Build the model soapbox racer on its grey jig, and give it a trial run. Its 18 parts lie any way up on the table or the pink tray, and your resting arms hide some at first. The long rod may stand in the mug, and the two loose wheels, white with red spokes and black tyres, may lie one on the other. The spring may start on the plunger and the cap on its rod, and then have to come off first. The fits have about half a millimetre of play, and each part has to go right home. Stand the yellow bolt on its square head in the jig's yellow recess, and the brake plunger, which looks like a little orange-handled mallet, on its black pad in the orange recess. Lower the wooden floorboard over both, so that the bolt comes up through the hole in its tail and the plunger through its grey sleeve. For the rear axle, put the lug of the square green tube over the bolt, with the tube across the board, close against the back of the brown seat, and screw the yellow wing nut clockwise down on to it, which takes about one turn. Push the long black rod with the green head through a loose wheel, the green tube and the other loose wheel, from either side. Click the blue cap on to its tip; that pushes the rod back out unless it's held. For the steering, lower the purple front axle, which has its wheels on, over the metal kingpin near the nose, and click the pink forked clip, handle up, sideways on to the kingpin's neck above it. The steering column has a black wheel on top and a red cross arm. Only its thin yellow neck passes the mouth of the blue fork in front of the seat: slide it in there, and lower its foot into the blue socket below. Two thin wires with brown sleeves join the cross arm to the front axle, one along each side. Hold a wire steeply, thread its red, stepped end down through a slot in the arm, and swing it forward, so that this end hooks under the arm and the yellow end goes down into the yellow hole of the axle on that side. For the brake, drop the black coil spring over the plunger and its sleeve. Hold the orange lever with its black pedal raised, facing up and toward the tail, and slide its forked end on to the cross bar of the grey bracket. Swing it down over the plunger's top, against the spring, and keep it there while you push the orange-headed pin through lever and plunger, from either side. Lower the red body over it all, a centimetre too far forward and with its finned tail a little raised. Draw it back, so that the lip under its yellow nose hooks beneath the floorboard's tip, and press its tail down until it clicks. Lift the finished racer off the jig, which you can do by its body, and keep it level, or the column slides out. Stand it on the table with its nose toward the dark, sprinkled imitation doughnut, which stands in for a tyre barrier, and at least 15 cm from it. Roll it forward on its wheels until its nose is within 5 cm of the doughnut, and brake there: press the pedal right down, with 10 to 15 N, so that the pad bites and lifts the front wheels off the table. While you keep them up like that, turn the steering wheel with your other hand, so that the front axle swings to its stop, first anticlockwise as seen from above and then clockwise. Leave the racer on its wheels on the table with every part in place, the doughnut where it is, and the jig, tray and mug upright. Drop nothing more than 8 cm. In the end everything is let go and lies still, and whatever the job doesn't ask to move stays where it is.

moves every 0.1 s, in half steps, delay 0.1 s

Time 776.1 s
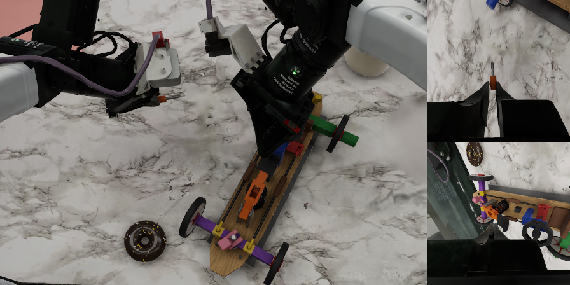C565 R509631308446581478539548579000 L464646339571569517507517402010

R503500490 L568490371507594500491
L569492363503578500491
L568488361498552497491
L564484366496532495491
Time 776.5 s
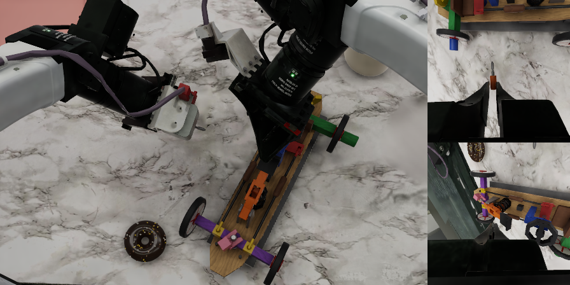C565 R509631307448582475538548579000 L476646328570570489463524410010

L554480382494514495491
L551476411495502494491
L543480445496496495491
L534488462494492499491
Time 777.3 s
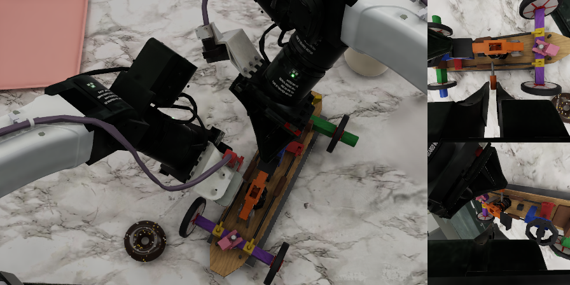C565 R509631306448582475538548579000 L491645310570569480452525416010

L494492489496494501491
L493492488496496501491
L493492488
L492492486
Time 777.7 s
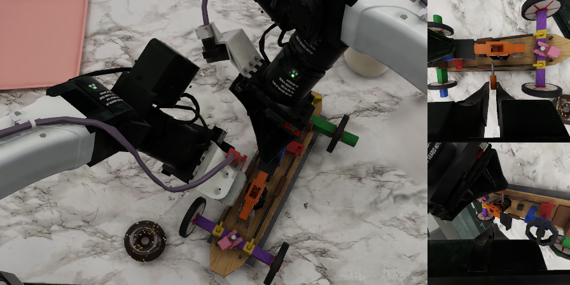C565 R509631306448582475538548579000 L491645310570569481453524415010

L493492488
L494494489
L496498491
L496504491
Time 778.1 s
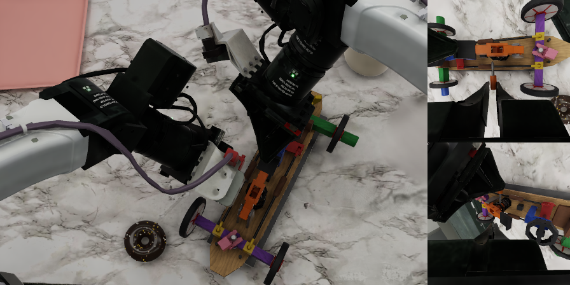C565 R509631306448582475538548579000 L491644309571568482454525415010

L495506494
L496504495
hold
hold
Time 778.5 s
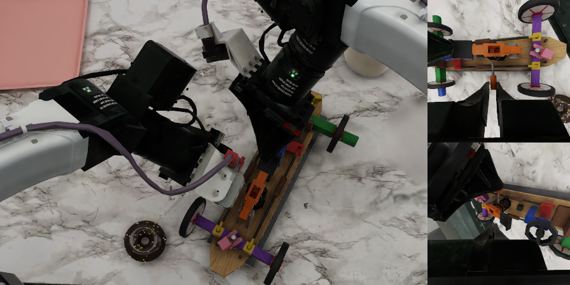C565 R509631307448582475538548579000 L490644308570569481454523414010

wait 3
R500504500
R500508500
R500514500
R500520497
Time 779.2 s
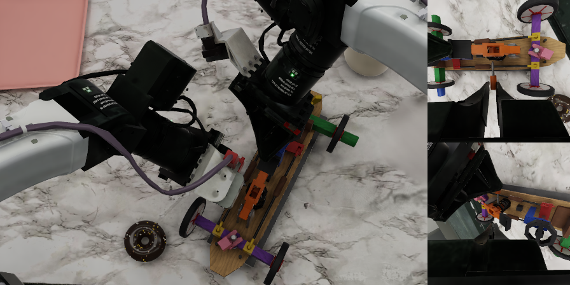C565 R509631307448582476538548579000 L490644308570569481454522414010

R502526496
R505526496
R506524501500502500500
R505522504
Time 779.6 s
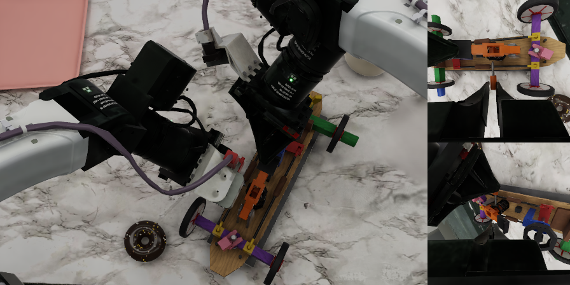C565 R509634307448582475538548579000 L490644308570569481454522414010

R505522504
R505520506
R506522508
R508524507
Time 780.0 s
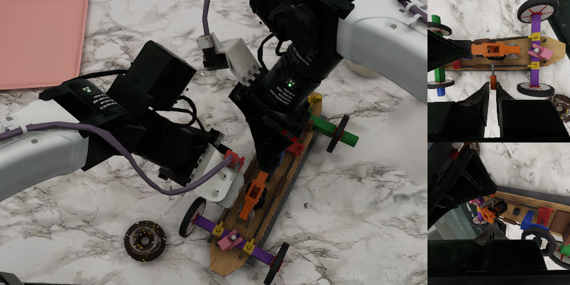C565 R509636307448582476538548579000 L490644308570569481454522414010

R508526507
R508524504
R508524504
R508524504
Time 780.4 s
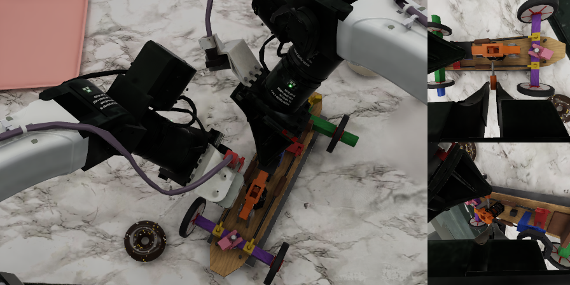C565 R509638308448582476539548579000 L490644308570569481454522414010

R507522502
R507522502
R506522501
R506520501
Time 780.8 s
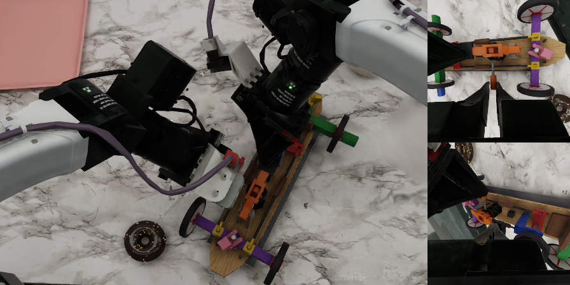C565 R509640309448582477539548579000 L490644308570569481454522414010

R507520500
R507516500
R506514498
R506510498
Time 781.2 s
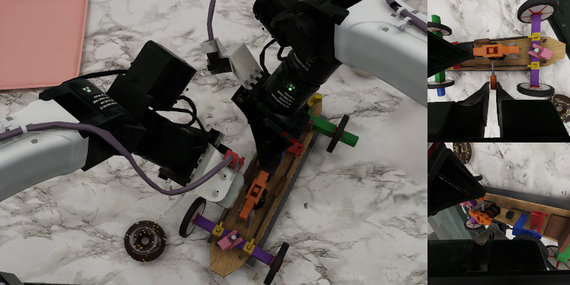C565 R510642309448582477539547579000 L490644308570569481454522414010

R506510498
R506510498
R506510498
R506510498
R503506498
R503502498
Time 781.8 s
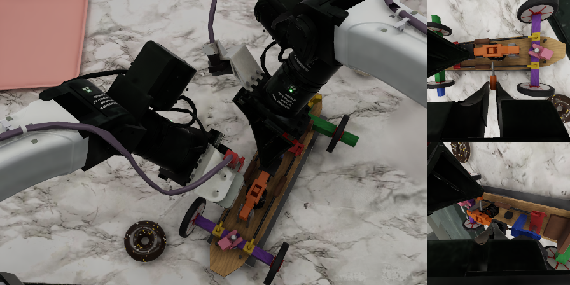C565 R510643309448582476538548579000 L490644308570569481454522414010

hold
hold
hold
hold
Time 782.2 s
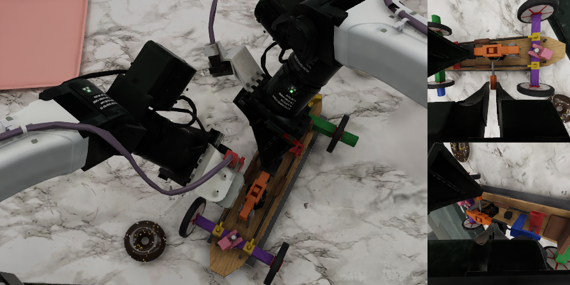C565 R510643309448582476538547579000 L490644308570569481454523414010

L500500503499500498491
L501500502498500497491
R500498500 L503500500496502495491
L505498496494504495491
R501498502 L506498495492504493491
L506500495492504493491
L505500496491504494491
L505502496492504496491
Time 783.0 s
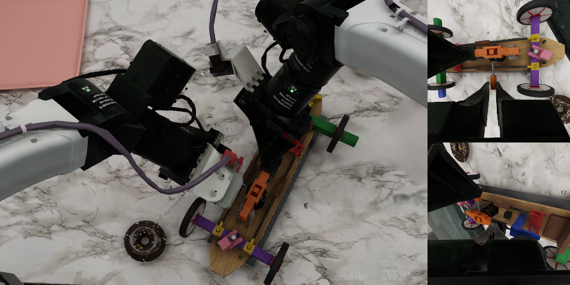C565 R510643309448582476538547579000 L490644308571567479453523415010

L503502498493502498491
L503500498493502498491
L503498498
hold
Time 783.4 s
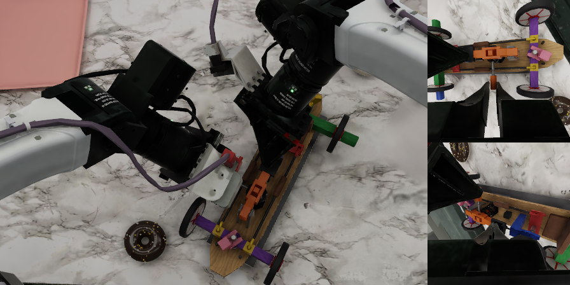C565 R511643309448582476538548579000 L491645307571566477453521415010

L502496499
L503494500
L501494502
L501496502
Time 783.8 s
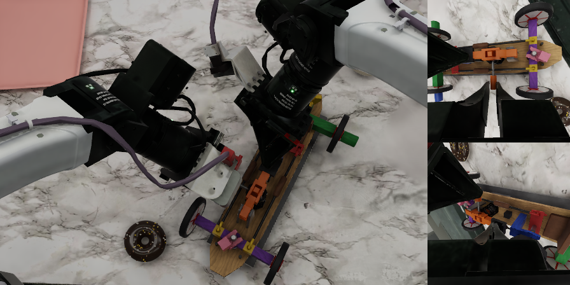C565 R511643309448582476538548579000 L491645307572565476453521414010

R498496501
R498496501
R498496501
R497496502
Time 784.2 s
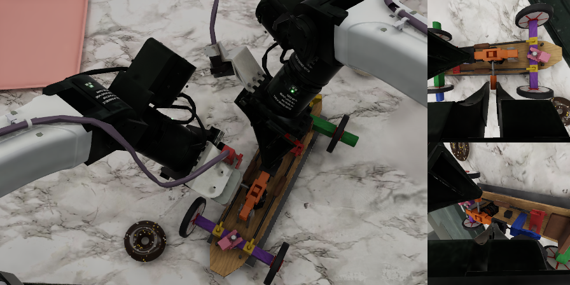C565 R511643309448582475539548579000 L491644307572565476453521414010

R497498502
R497498502 L500502497
L500502497502500503491
L502502496
L502502499504498505491
L500502500505496506491
L500502500505496506491
L501502502506494508491
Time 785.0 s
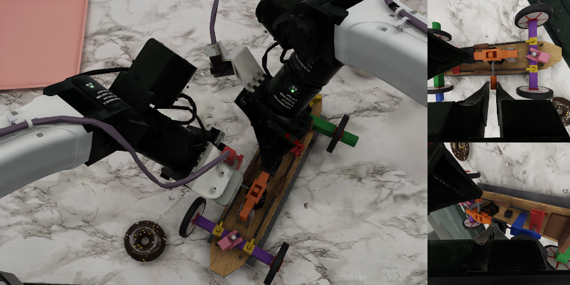C565 R511643309448582475539548579000 L491644307571566476452520415010

L500500503505494506491
L499498506505494504491
L499496506504496502491
L499494506
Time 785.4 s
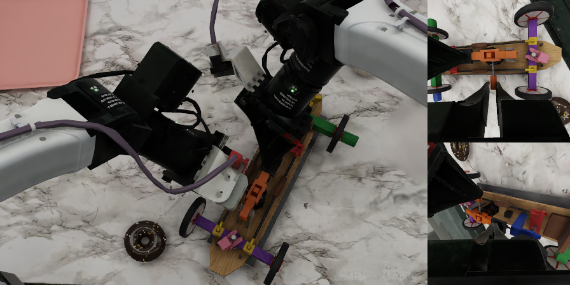C565 R511643309448582475539548579000 L491645306569568478453519414010

L502496503
L503494500
L504494499
L503496500
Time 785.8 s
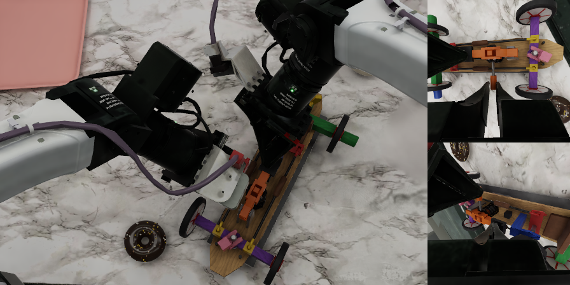C565 R511643309448582476538548579000 L491645307569570479454520413010

L503496500
L503496500
L503498500
hold
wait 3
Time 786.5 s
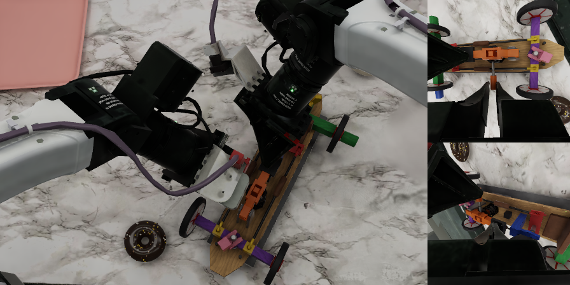C565 R511643309448582476538548579000 L491644307569569480454521414010

L500498500
L498498501500500497491
hold
L498498501498500494491
L500498500
L500500497496502495491
L501504494
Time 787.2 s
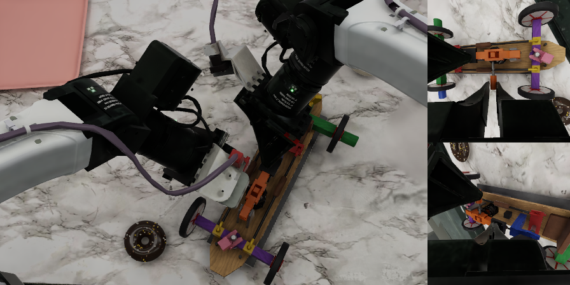C565 R511643309448582476538548579000 L492644307570568480454522414010

L501504492
L502506493
L501506492
L502506493
L502506493
L502506493
L502506493
L502506493
L502506493
L501506492
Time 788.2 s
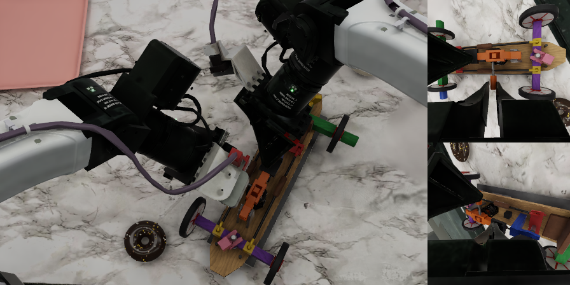C565 R511643309448582476538548579000 L492643308571567480454523414010

L501506492
L501506492
L500506493
L500506493
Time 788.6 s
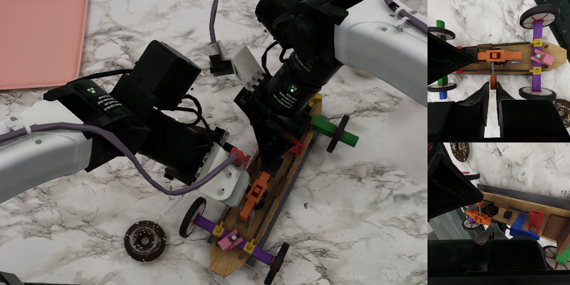C565 R510643309448582476538548579000 L492644308572567480455523414010

L500504493
L500504493
L498504494
L498504494
